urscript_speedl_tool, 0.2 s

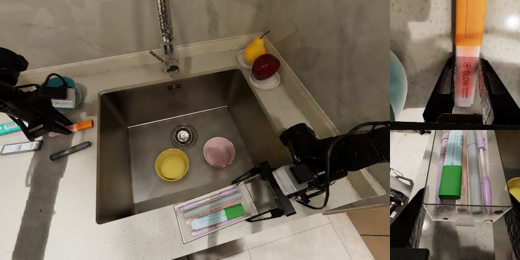R 105 402 57, -89 35 -29, -31 0 95, 70. L -352 417 246, 25 96 8, 29 0 -96, 21. Camera 429, 0 87 50, 100 0 0

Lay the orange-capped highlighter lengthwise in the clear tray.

speedl(in_tool([0.000, 0.000, 0.000, 0.00, 0.00, 0.00]), a=5) # right
rq_move(84) # right
speedl(in_tool([0.003, -0.001, -0.012, 0.01, 0.00, 0.00]), a=5) # left
rq_move(217) # left
